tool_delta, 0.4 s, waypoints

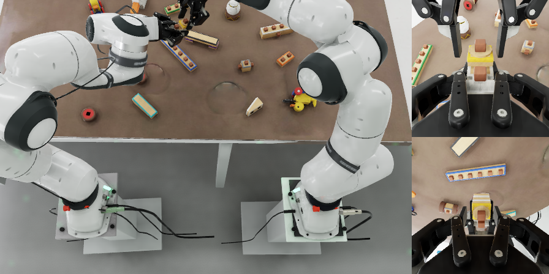R -69 958 789, -38 91 -18, 51 5 -86, 49. L -82 990 780, 69 57 44, 52 4 -86, 34. Camera 1153, 0 93 36, 100 0 0

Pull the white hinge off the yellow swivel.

R501502502500500500460 L500500500500500500466
